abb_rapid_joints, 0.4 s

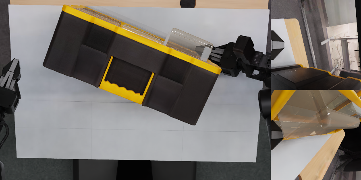R joints -11 -30 21 -69 -13 14 62, 396 -184 86, 16 82 -55, 84 -41 -36, 0. L joints 32 19 18 -128 12 37 -23, 361 319 207, 78 -23 -58, -29 -96 0, 0. Camera 515 4 1173, -21 0 -98, 2 -100 0
T_ROB_R: MoveAbsJ [-10.5,-30.5,21.2,-69.5,-13.3,13.7,62.4], vmax, fine, tool0;
T_ROB_R: g_MoveTo 0.0;
T_ROB_L: MoveAbsJ [32.5,19.2,17.8,-128.2,11.8,37.4,-23.0], vmax, fine, tool0;
T_ROB_L: g_MoveTo 0.0;

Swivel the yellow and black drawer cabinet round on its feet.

T_ROB_R: MoveAbsJ [8.7,-32.9,16.2,-83.0,-15.3,3.9,54.4], vmax, fine, tool0;
T_ROB_L: MoveAbsJ [32.6,19.6,17.7,-128.2,12.4,37.3,-22.5], vmax, fine, tool0;
